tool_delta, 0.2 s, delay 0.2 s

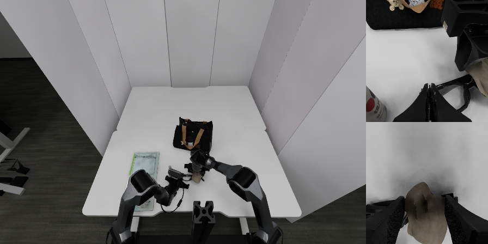R 63 930 470, 1 99 16, 99 1 -16, 51. L -25 942 450, 37 50 78, 91 -4 -41, 0. Camera 973, -1 72 69, 100 2 0

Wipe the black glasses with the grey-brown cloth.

R505519500497499501489 L484499500500494501500
